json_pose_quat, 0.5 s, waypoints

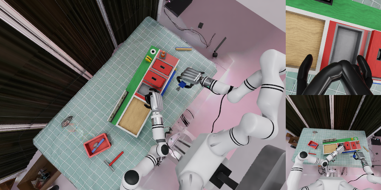R 312 -291 117, 3 55 -83, 100 -1 3, 34, tips -24 90 124, -43 116 151, -31 77 82, -45 76 74, -65 69 67. L 419 -88 149, 35 -4 -94, 37 -91 18, 84, tips 26 78 135, 43 150 147, 39 79 96, 49 70 65, 58 73 48. Camera 351 26 1123, 10 -11 -99, -77 -63 -1
{"right": {"position": [0.312, -0.291, 0.117], "rotation": [0.192, -0.678, -0.676, -0.215], "gripper": 0.034, "thumb": [-0.024, 0.090, 0.124], "index": [-0.043, 0.116, 0.151], "middle": [-0.031, 0.077, 0.082], "ring": [-0.045, 0.076, 0.074], "little": [-0.065, 0.069, 0.067]}, "left": {"position": [0.419, -0.088, 0.149], "rotation": [0.057, 0.964, 0.200, 0.168], "gripper": 0.084, "thumb": [0.026, 0.078, 0.135], "index": [0.043, 0.150, 0.147], "middle": [0.039, 0.079, 0.096], "ring": [0.049, 0.070, 0.065], "little": [0.058, 0.073, 0.048]}}

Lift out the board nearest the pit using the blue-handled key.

{"right": {"position": [0.276, -0.232, 0.068], "rotation": [0.268, -0.671, -0.626, -0.293], "gripper": 0.000, "thumb": [-0.024, 0.089, 0.125]}, "left": {"position": [0.442, -0.189, 0.141], "rotation": [-0.008, 0.965, 0.093, 0.245], "gripper": 0.089, "index": [0.043, 0.149, 0.147]}}
